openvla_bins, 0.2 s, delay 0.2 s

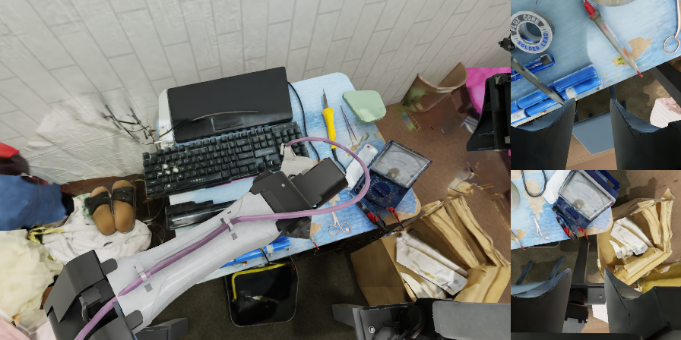R 364 -45 443, -3 1 100, 100 -8 3, 35. L 69 123 607, 14 15 98, 98 11 -15, 38. Camera 697, 0 -40 -92

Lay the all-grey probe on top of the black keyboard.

128 128 128 128 128 128 106 118 129 131 122 119 115 107
